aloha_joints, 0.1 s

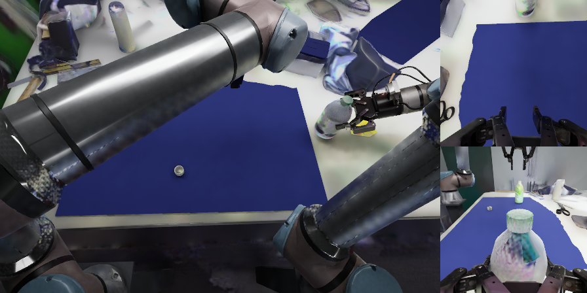R joints 42 -64 101 -75 -51 27, 489 -399 115, 6 88 -48, 100 -6 0, 79. L joints 43 -71 79 -98 -90 223, 520 -63 260, 0 0 -100, -100 0 0, 46. Camera 69 -2 745, 45 -3 -89, -3 -100 2
[0.746, -1.247, 1.387, -1.713, -1.579, 3.900, 0.52, 0.736, -1.116, 1.764, -1.306, -0.884, 0.463, 0.90]

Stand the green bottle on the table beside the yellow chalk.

[0.747, -1.247, 1.387, -1.713, -1.579, 3.900, 0.53, 0.515, -1.126, 1.785, -1.266, -0.949, 0.395, 0.57]
